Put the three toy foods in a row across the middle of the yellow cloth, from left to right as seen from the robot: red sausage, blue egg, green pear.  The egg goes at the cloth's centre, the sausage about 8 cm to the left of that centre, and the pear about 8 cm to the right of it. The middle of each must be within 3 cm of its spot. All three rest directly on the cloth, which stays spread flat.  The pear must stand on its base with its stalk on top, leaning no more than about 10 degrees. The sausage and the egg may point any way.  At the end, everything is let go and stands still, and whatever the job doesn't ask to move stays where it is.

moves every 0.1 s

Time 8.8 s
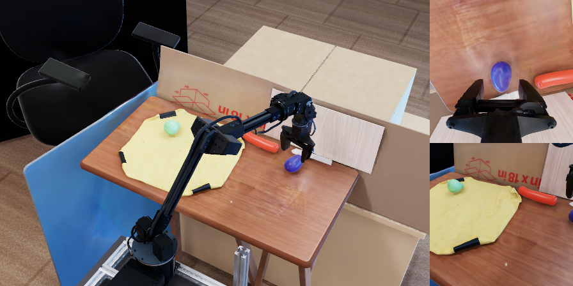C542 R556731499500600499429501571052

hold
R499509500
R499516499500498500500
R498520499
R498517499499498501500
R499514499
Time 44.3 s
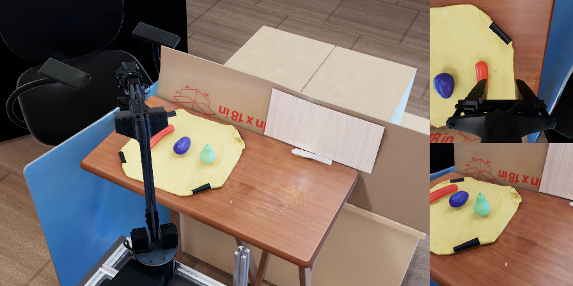C542 R452726522501600498413502549041

done
